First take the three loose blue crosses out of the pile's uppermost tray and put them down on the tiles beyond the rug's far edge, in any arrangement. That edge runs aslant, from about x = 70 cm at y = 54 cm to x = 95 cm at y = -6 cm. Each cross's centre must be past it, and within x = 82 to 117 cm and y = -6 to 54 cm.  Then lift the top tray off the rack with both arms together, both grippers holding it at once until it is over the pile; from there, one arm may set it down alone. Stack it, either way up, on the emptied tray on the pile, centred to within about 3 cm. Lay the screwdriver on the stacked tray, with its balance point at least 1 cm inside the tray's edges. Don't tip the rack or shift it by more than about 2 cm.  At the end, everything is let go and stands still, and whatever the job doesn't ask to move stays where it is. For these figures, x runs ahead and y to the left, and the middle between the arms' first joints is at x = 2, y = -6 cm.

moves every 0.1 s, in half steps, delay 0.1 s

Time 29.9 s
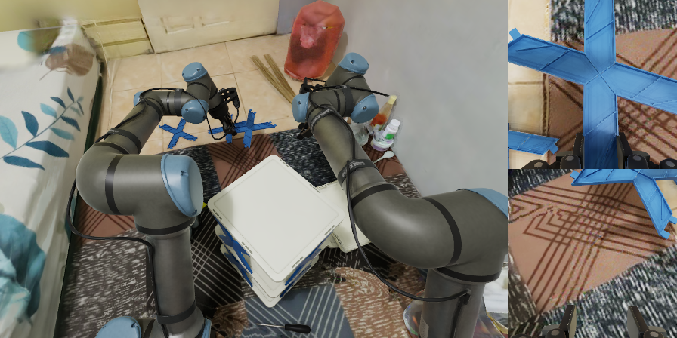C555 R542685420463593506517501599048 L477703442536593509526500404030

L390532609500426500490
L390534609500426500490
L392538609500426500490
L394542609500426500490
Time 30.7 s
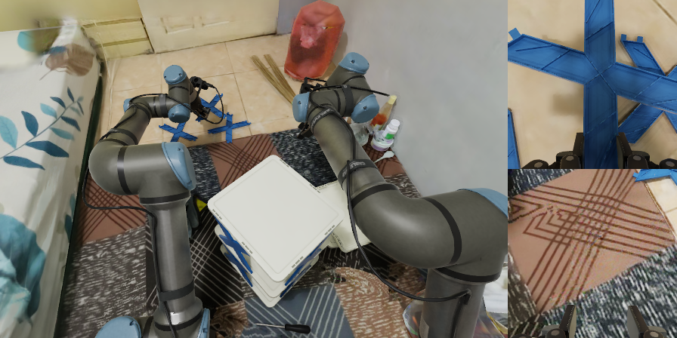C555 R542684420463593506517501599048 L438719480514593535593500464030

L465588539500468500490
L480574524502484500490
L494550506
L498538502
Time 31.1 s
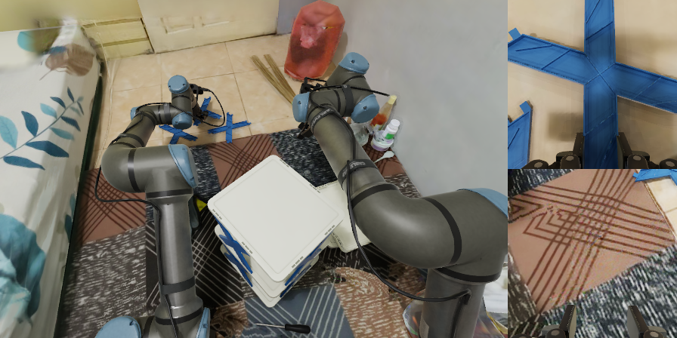C555 R542684420463593506517501599048 L432734488506593537599500483030

L500522500
L500516500
L500508500498500500518
L500502500500500500518
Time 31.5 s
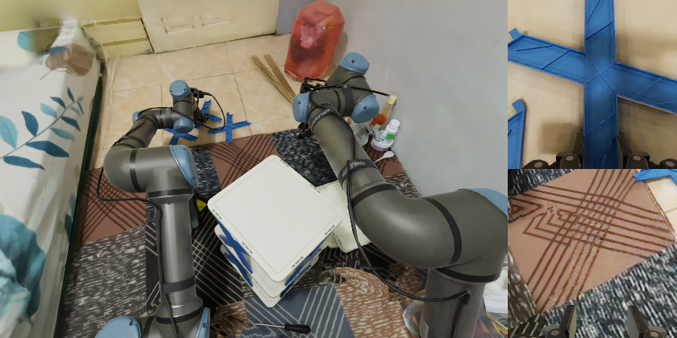C555 R542684420463593506517501599048 L431738488506593537599500483030

L500502500500500500518
L500500500500500500511
L500496502
hold
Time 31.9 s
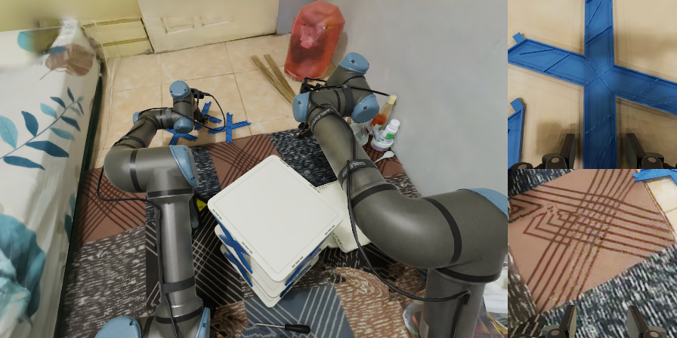C555 R542684420463593506517501599048 L431739488506593537599500483048

hold
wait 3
R505490484 L500482498
R509478467500498500500 L500462498
R519460436500492494500 L503426484498500498500
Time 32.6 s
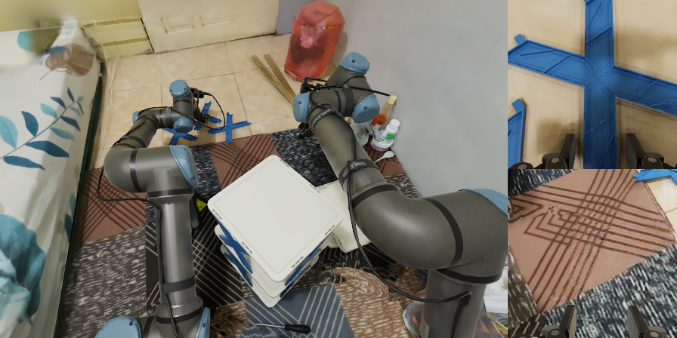C555 R543682417463593506517500599048 L431737487506593536599500483048

R526450420497486488500 L506404473498502494500
R533436389494470470500 L511388435491508485500
R536426375493458458500 L515386409486514477500
R537420361490446447500 L519390380480518472500
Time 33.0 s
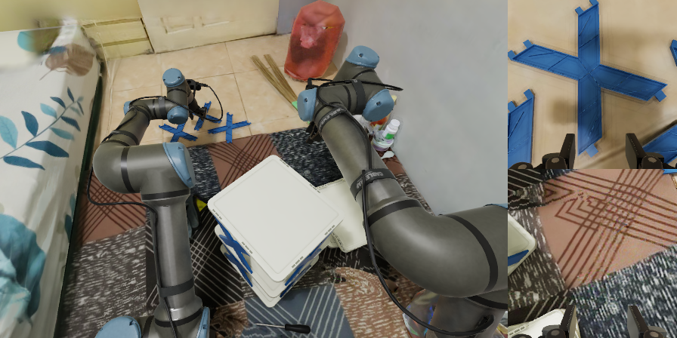C555 R548673403474596500505501600048 L433722480513594532598493481048

R537420361490444445500 L520398372477518468500
R533422357487442443500 L521408364475518466500
R533422355490442445500 L521410360477518466500
R528426353489442443500 L523414358477520466500
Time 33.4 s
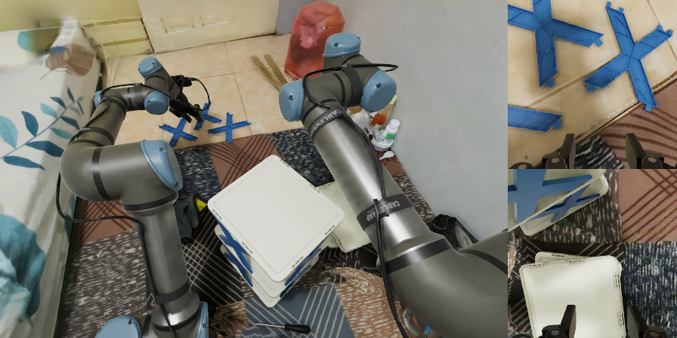C555 R554658377510599490472512595048 L437705456535593515591470473048

R526428353489442443500 L523418356477520466500
R518432352489442443500 L523420358475520466500
R516434350487442443500 L523422356475520466500
R508442349487442443500 L523422356475520466500
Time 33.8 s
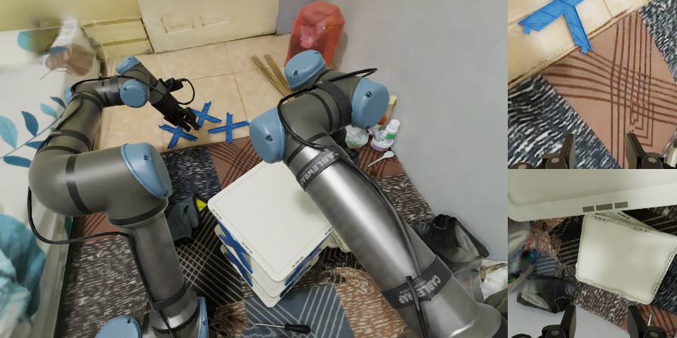C555 R559643346552586496446537576048 L441689427557582493577444468048

R504444349489442443500 L524424354477518466500
R492454346489442443500 L524426354477518466500
R484458345489442443500 L526426353477520466500
R468474346487444443500 L528428353475520466500
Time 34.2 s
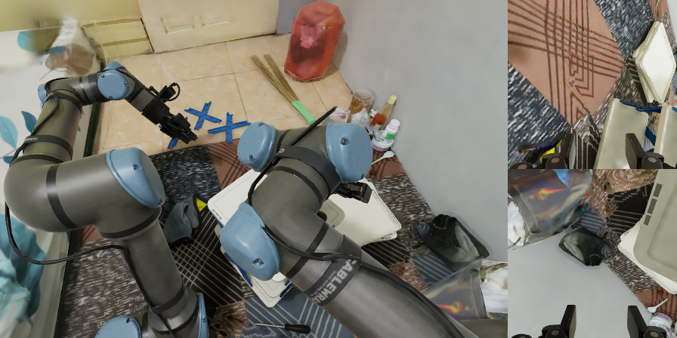C555 R559635321575565511440559554048 L445677403570568476561427470048

R458482347489444443500 L528428353475520466500
R438502352487444443500 L530432351475518466500
R426512357487442443500 L532434353477520466500
R406530373487442443500 L538438351477520466500
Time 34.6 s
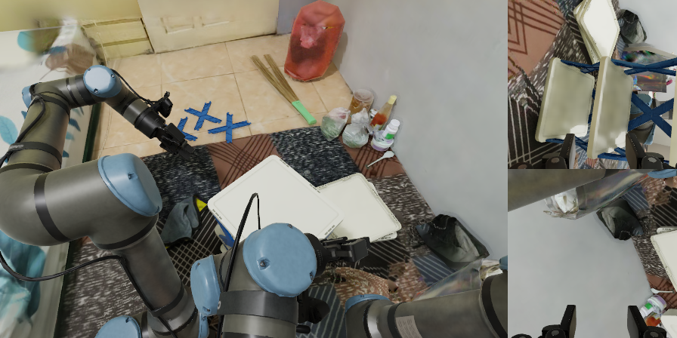C555 R550632294585538537451583528048 L451665376578546458540411477048

R394538384487442441500 L542438352477520466500
R377552411487442443500 L545446360480516472500
R366558430487444443500 L546454372484512477500
R362564475490452453500 L542466396491508487500
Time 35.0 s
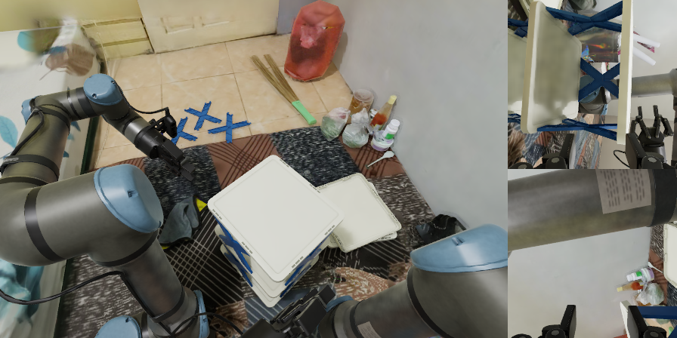C555 R531639274575512564478597507048 L458655350579523444519403487048

R366564505493462460500 L536474417495504492500
R394554528496478478500 L528486450
R416544531497488488500 L524496468
R458524527 L513500487
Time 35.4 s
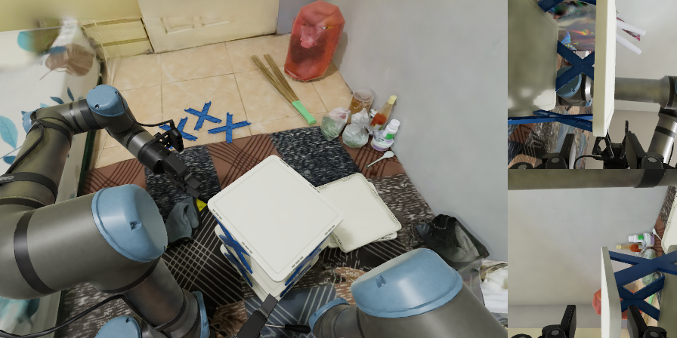C555 R509650275561500579499600500048 L464651337579517441514401490048

R484514523 L506500494
R503504514
R503504508
hold
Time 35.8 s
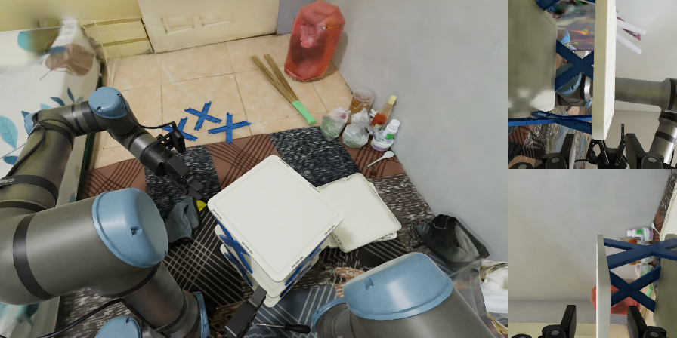C555 R505652278560500580500600500048 L466651336579517441514401490048

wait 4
R511500517 L517500489
R525500534 L532502477
R534500545 L543504466
R531500542 L540506469
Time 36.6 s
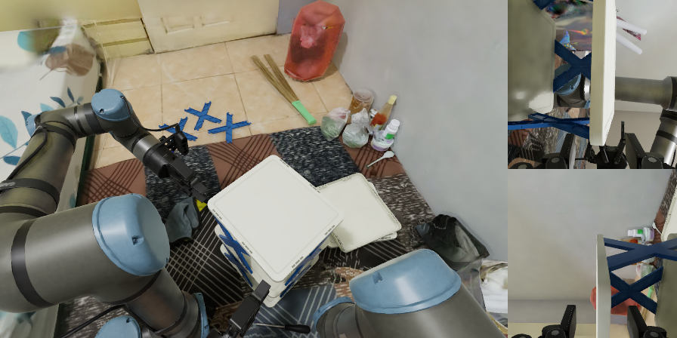C555 R508653282560500580500600500048 L469651333579517441514401490048

R522500530 L530506476
R516500521 L521504484
R507500509500500500460 L509502493500500500460
R504498504500500500460 L506500498500500500460
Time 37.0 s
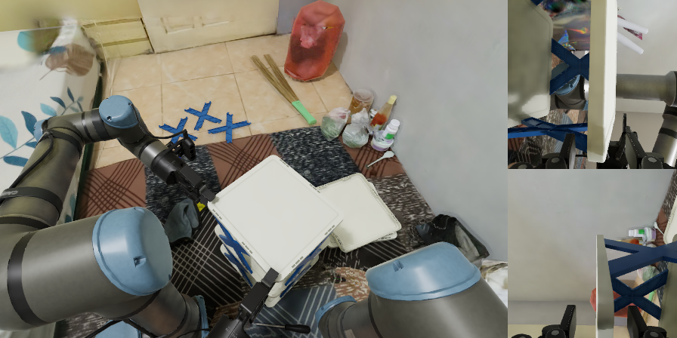C555 R512653288560500580500600500047 L474652329579517441514401489047

R500498500500500500460 L502502500500500500460
R500498500500500500471 L502500498500500500470
R500500500500500500485 L500502498500500500482
R500500500500500500485 L500500498500500500482
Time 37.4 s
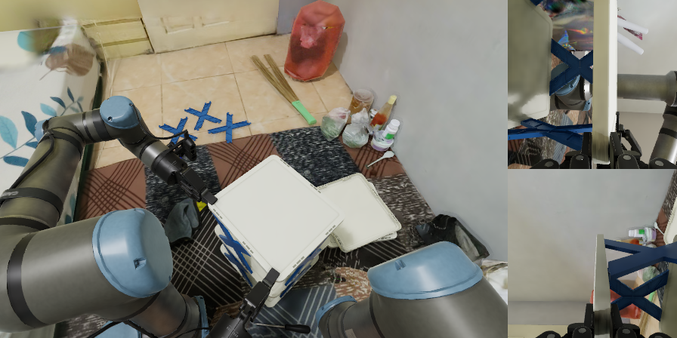C555 R512653288560500580500600500015 L475652329579517441514402489018

R500500500500500500485 L500500500498500500482
hold
hold
hold
hold
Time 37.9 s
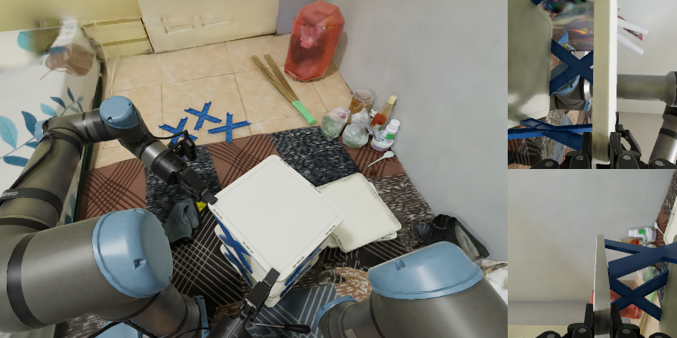C555 R512653288560500580500600500015 L475652329579517441514401490018

R500486500 L500488500
R500472500 L500474500
R500448500 L500450500
R500434500 L500436500
R512414505 L512416505
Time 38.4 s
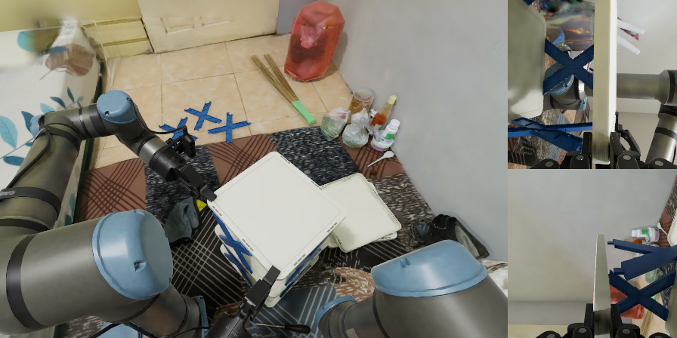C555 R512647288560500580500600500015 L475646329579517441514401490018

R525404510 L525406510
R558406525 L558406525
R581416536502500502490 L581414536502500502490
R606446548 L606440548
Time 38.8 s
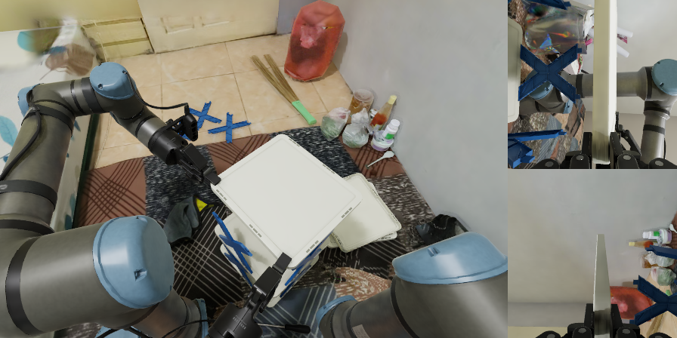C555 R518631290560500580500600500015 L481630332579517441514401490018

R612468551504500506490 L612458551502502502490
R619496555504500506490 L619482557
R619506555507502508490 L621490557502502504490
R617524557507502509490 L621504559504502504490
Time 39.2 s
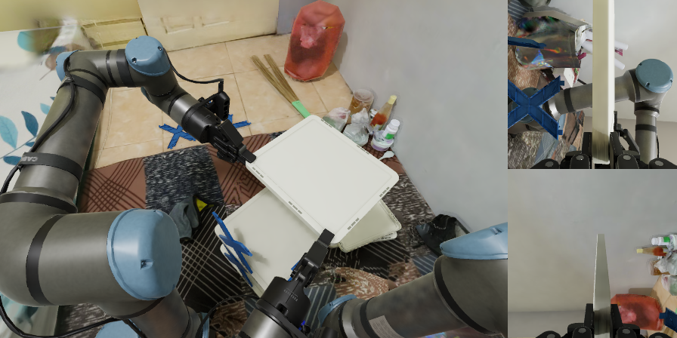C555 R539625300560500580497600503015 L501623341578519441515402489018

R617532557509502511490 L621508561504502506490
R613544559509502513490 L617514561504502506490
R611548557511504513490 L617516561504502506490
R607554560511504515490 L615518561504504506490
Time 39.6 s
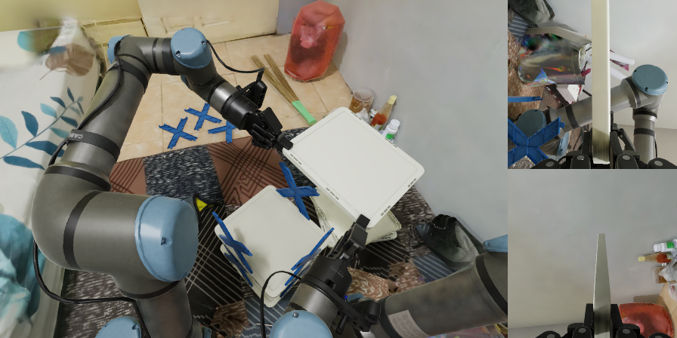C555 R560632310562500579490599508015 L523624352577523440518403486017

R605560560513504515490 L615520561505504508490
R595560557513504515490 L605522558505504508490
R586560551513504515490 L596524553505502508490
R572550542509502511490 L580524544504502504490
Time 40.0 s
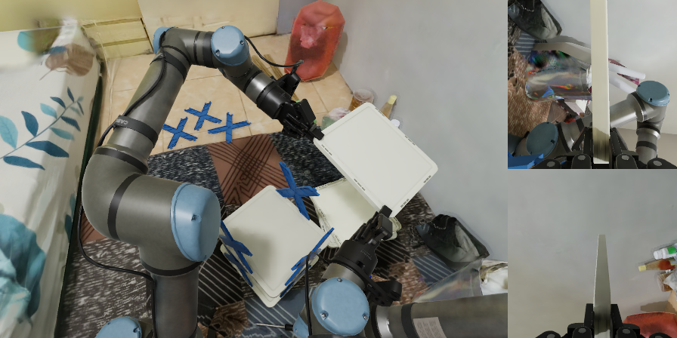C555 R578642321564500577481597516015 L543628362574528439522404482016

R563542537505502508490 L567526539
R546530528 L546522528
R536522521 L536520523500500502490
R517512511 L519510513
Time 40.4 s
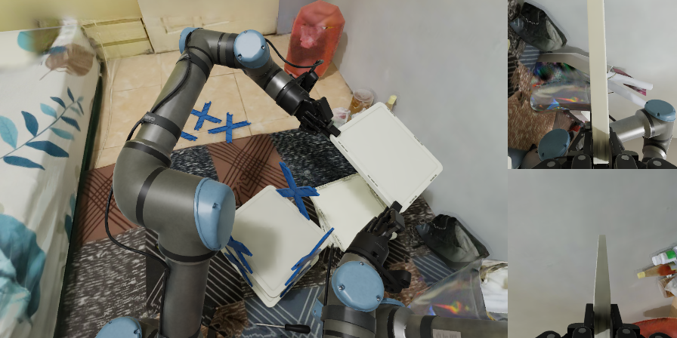C555 R588650327564500577477595519015 L555632369573530439523405480015

R508504503 L509506507
hold
hold
hold
R500500500502500502538
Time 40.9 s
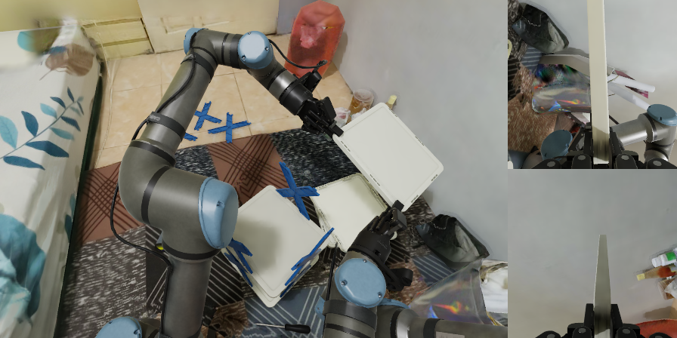C555 R590651328564500577477595519015 L556633370573531439524405480015

R500500500502500502538
R493500491500500500538
R487500483500500498526
R469498462500500500513 L500512498
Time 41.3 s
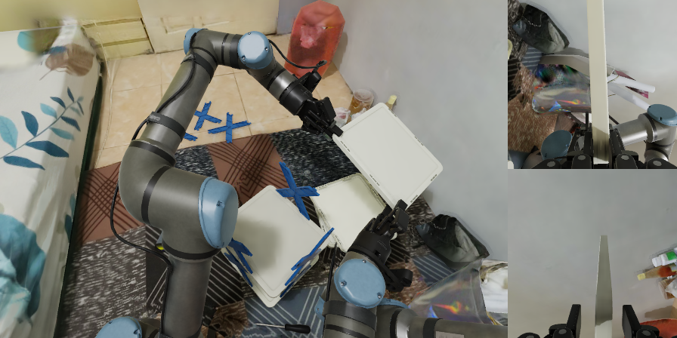C555 R589650328564500577477595520046 L556633370573531439524405480015

R458496449 L500524498
R440484421501510514500 L500544498
R430470405504520526500 L498552496
R417462384510536545500 L498576496500500498490
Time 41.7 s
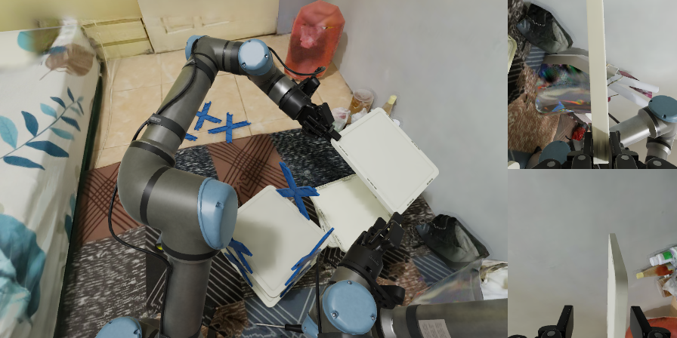C555 R581649317567502574474594521053 L556639370573531439524405481015

R412464377512544553500 L498590496
R407482369513552561495 L498612496498500496490
R405496367511550561495 L498622496
R407524369513552561500 L498634496498500496490
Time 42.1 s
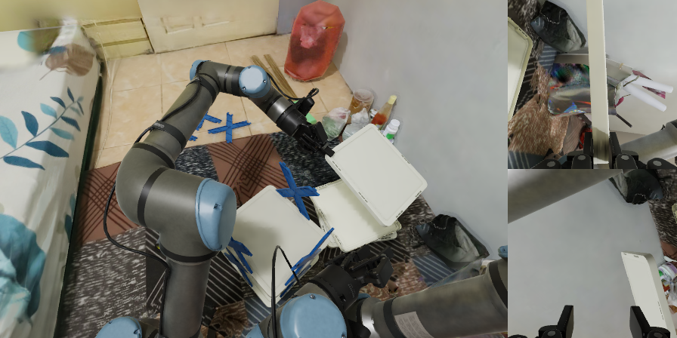C555 R566644294581523554452579538050 L556657369573529439523404481015

R409540371513550559500 L498640498498500496490
R414570380513552559500 L498640498496500494490
R417584388513550559500 L498636498
R424608404515552561500 L500622498
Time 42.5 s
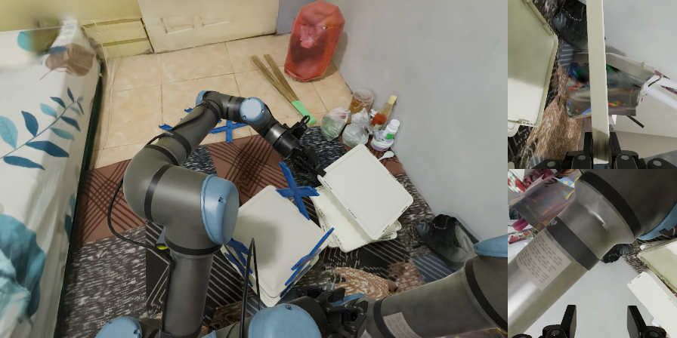C555 R549652272581551530442555560048 L555682369574526438520403483015

R431618413515552559500 L500608498498500498490
R443638442515552559500 L500586500
R451646464515552559500 L500574500
R468656501517552561500 L498560500
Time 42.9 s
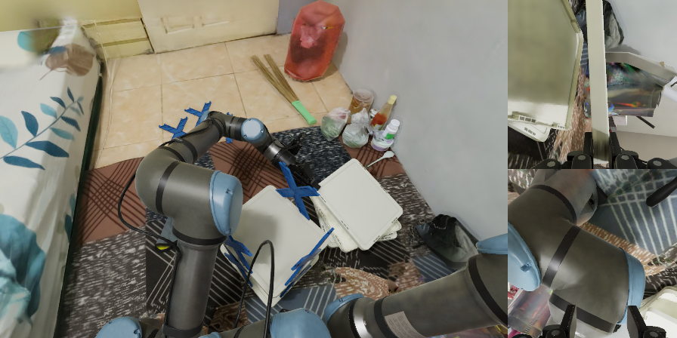C555 R537675258563577512450528582048 L555701369574524438519403484015

R479654520515552561500 L498556500
R493642541514546553500 L494556504504500506490
R500630548512538545500 L491558509509500511490
R504602546508524527500 L489562509513500517490
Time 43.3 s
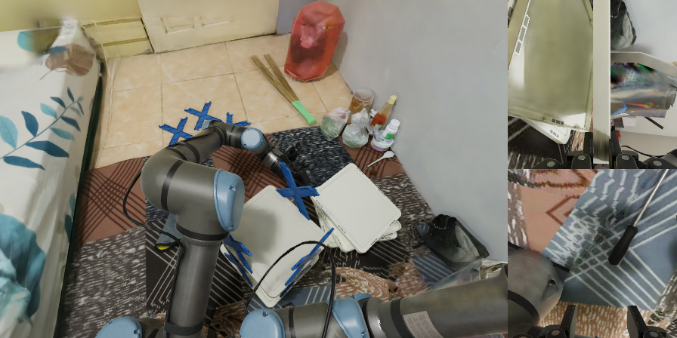C555 R534702262534594505472505596048 L555712369574527438520404483016

R503582538503514516500 L489560509513500517483
R500552520502504504500 L492552507513500515482
R501538510 L494542504509500511480
R500516502 L496528500507500508480
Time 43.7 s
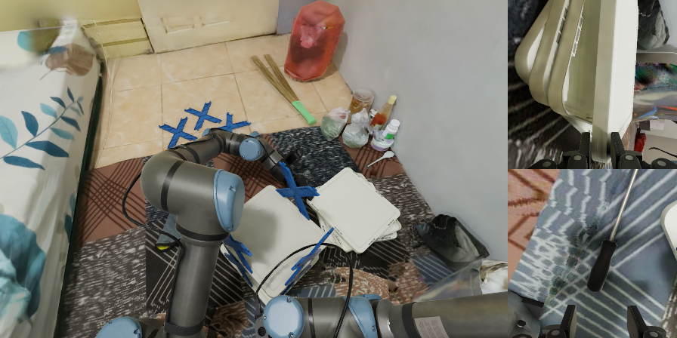C555 R535717268525597506480500598048 L553723371571540441530408475021

R500508500 L498518500504500506479
L500510498
hold
hold
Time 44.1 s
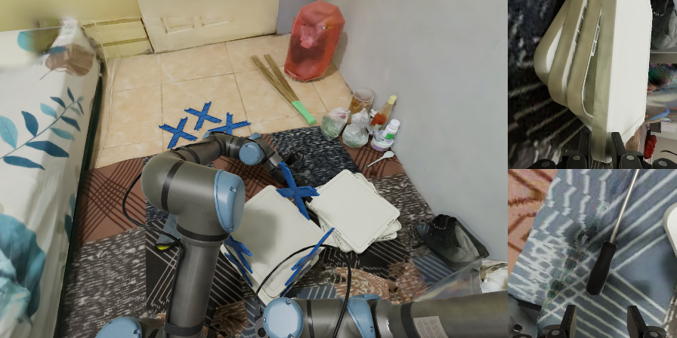C555 R535718268525597506480500598048 L552726371570542442532409473022

hold
L500498498500500500514
L502496496500500500513
L494492502500500500513
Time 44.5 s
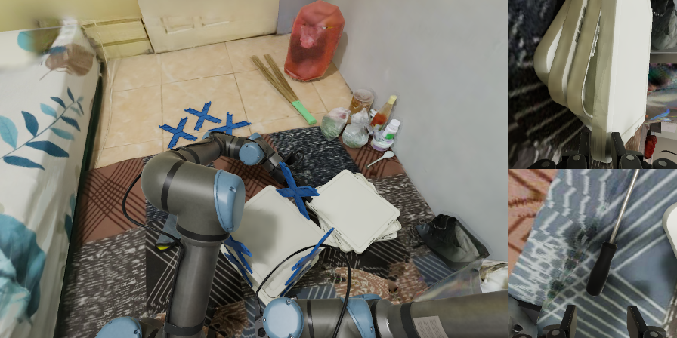C555 R535718268525597506480500598048 L552726371570542442532409473025

L485486511500502500506
L466470529
L455458540
L461428535
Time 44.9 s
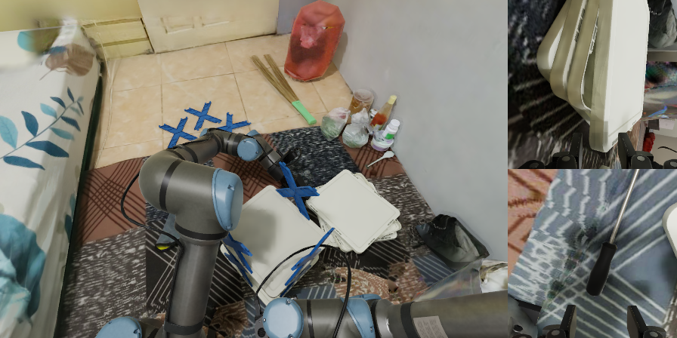C555 R535718268525597506480500598048 L547722375569542441532409473035

L474400524502498500500
L493396509
L502412500
L509442493
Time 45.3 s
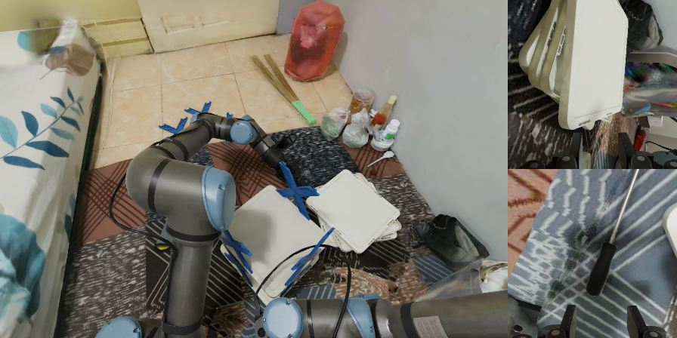C555 R535718268525597506480500598048 L544708377570542442533409473035

L509458493
L506480498
L504488500
L502494500
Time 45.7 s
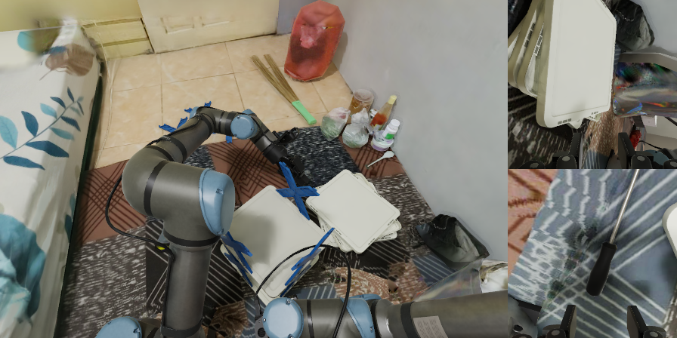C555 R535718268525597506480500598048 L545702376570542442533409473035

L502494500
L502494500
L502496500
hold
hold
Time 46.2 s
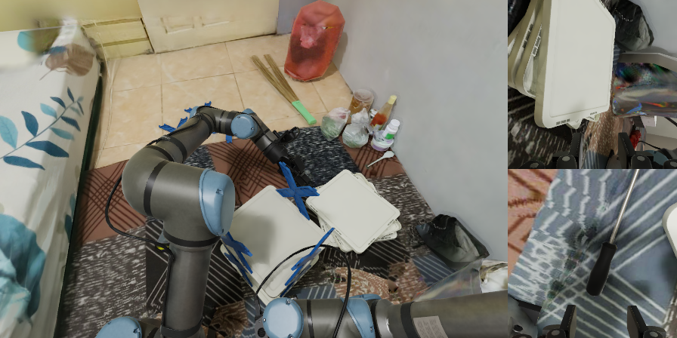C555 R535718268525597506480500598048 L546701376570542442533409473035

hold
R504516502500500496508
R508534501501500492508
R512556503503500486507
R512566503505500482500
R510564503503500484500
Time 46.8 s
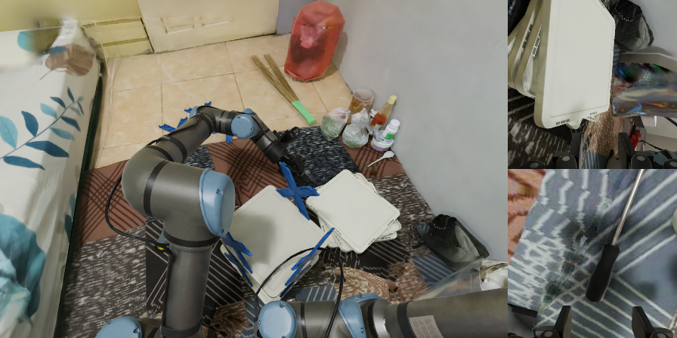C555 R536726268532594507480500598056 L546701376570542442532409473035

R506554502501500490500
R502536500
R502526500
R500514500
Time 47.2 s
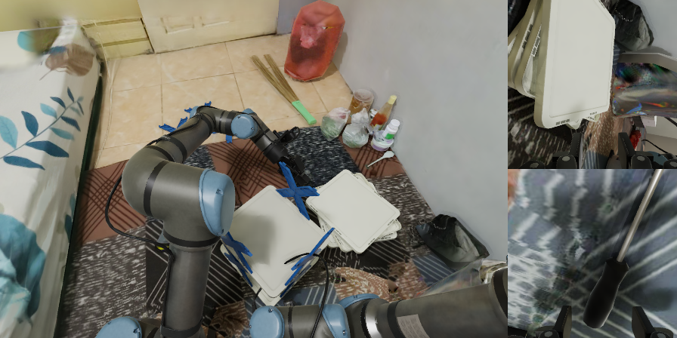C555 R537734268537593507480500598056 L546701376570542442532409473035

R500510500
R500504500500500500460
R500502500500500500460
R500500500500500500460
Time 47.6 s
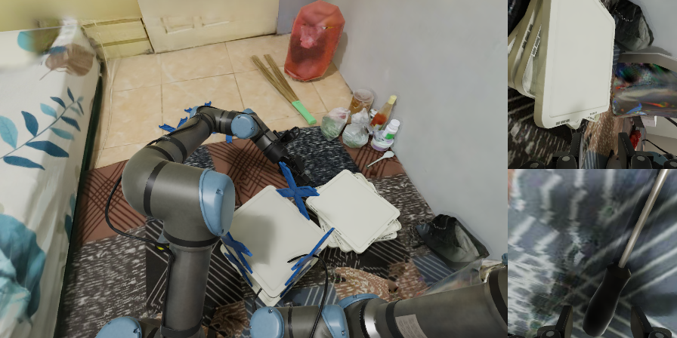C555 R537735268537593507480500598037 L546701376570542442532409473035

R500500500500500500463
R500500500500500500476
R500500500500500500476
R500484500500500500476
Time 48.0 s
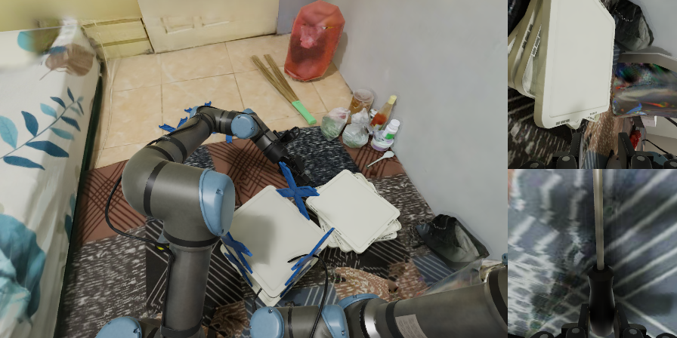C555 R537735268537593507480500598023 L546701376570542442532409473035

R500466500
R496432496
R493412492
R482380477500508500490
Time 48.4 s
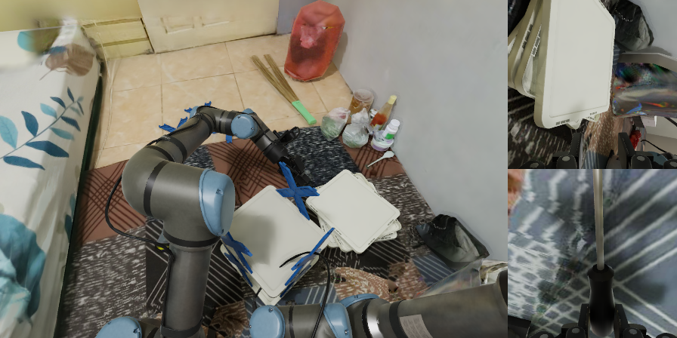C555 R537728268537593507480500598023 L546701376570542442532409473035

R475364466500514500490
R468348456500526502490
R470346454500530502490
R475340458500538500490
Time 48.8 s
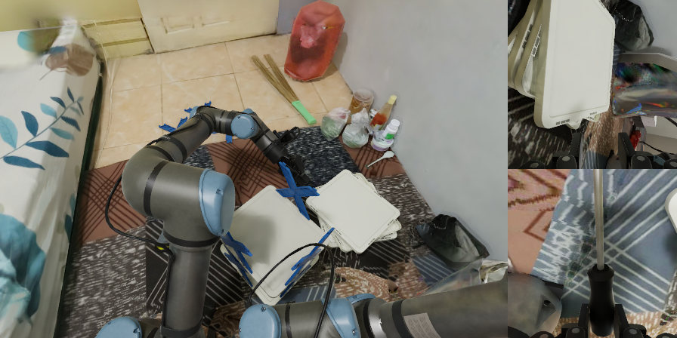C555 R532700261537593503493500600023 L546701376570542442532409473035

R479338462500538500490
R488336475500540500490
R495336482500538502490
R515340507500540500490
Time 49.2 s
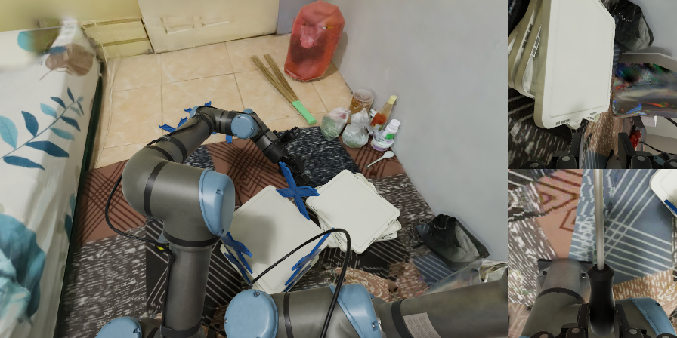C555 R529674255537593495514500599023 L546701376570542442532409473035

R532344526500540500490
R559366560498540500490
R575384580498540500490
R593420605500540500490
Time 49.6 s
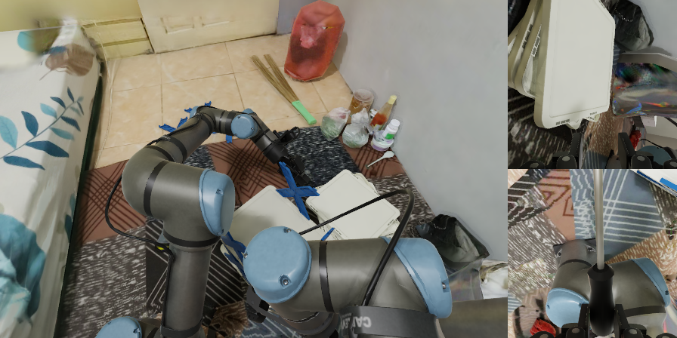C555 R538644264533593484541501591023 L546701376570542442532409473035

R599440614500540500490
R604470624500538500490
R604484626500538500490
R602510628500540500490
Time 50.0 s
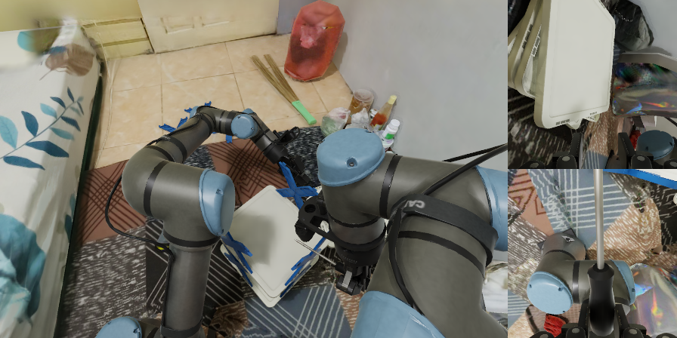C555 R556637285529593476562501578023 L546701376570542442532409473035

R600524628500540500490
R592550627500540500490
R586564624500540500490
R573590615500540500490
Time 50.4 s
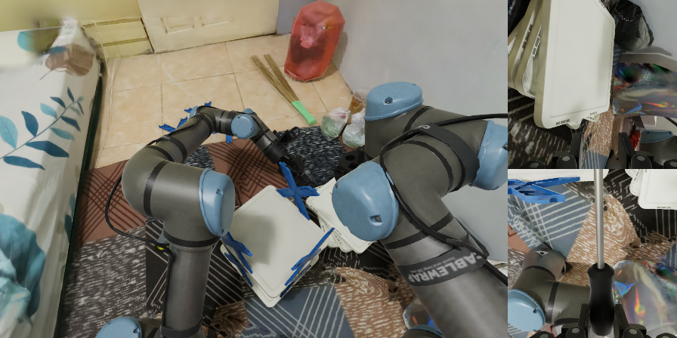C555 R573644308522593470580501560023 L546701376570542442532409473035

R567604609500540498490
R554622598500540498490
R547630593500540500490
R537640583498540500490
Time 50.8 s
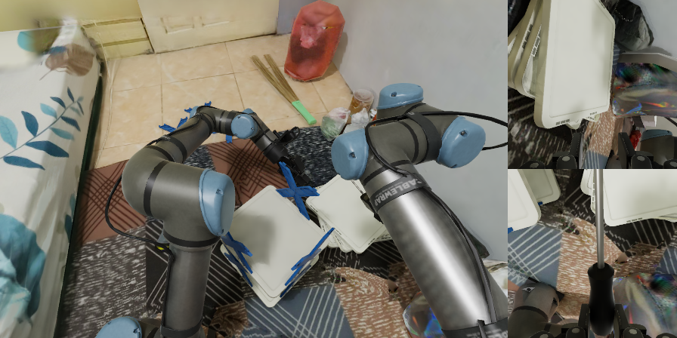C555 R583662325515593466591500541023 L546701376570542442532409473035

R532642580500540500490
R524648570498540500490
R521650567500538500490
R517648561500530500490
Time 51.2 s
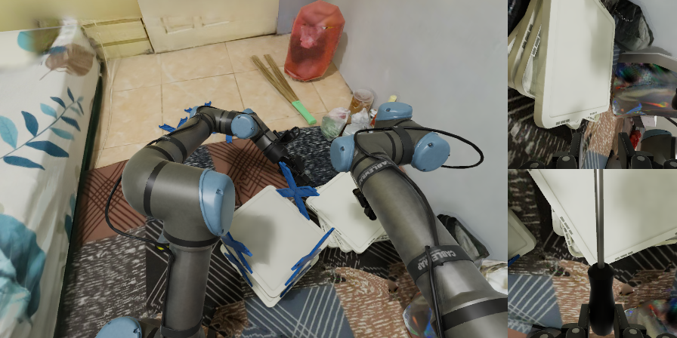C555 R588688339506593463599500517023 L546701376570542442532409473035

R517642557500524500490
R511618543500514500490
R509598531498508500490
R505564516
